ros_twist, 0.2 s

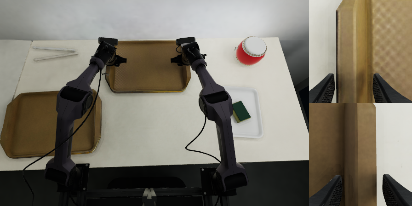R 570 -184 54, 36 -10 -93, 8 -99 14, 46. L 547 210 54, 35 15 -93, 5 -99 -14, 46. Camera -12 -13 942, 36 -1 -93, 3 -100 2

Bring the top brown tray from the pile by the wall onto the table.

right_twist: {linear: {x: -0.002, y: 0.000, z: 0.002}, angular: {x: 0.00, y: 0.00, z: 0.00}}
right_gripper: {position: 0.046}
left_twist: {linear: {x: -0.002, y: 0.001, z: 0.002}, angular: {x: 0.00, y: 0.00, z: 0.00}}
left_gripper: {position: 0.046}
